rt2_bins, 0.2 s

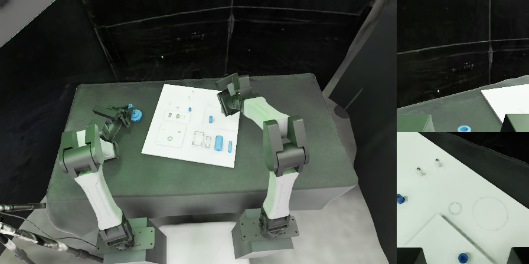R 478 -158 57, 61 32 -72, 46 -89 0, 27. L 513 259 69, 91 -42 4, -42 -91 -4, 19. Camera -117 -12 889, 51 -2 -86, -7 -100 -2

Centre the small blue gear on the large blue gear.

0 129 129 124 128 128 128 161 129 127 124 128 128 128 213
